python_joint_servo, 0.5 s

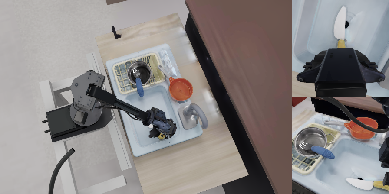R joints -36 7 22 9 68 -150, 234 -150 98, -7 16 -98, 94 34 -1, 41. Camera 140 -277 1036, 9 26 -96, 95 -32 0
arm.servo_j([-0.626, 0.126, 0.385, 0.161, 1.181, -2.623])
arm.gripper.move(0.041)

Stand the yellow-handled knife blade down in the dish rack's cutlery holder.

arm.servo_j([-0.630, 0.208, 0.429, 0.187, 1.056, -2.659])
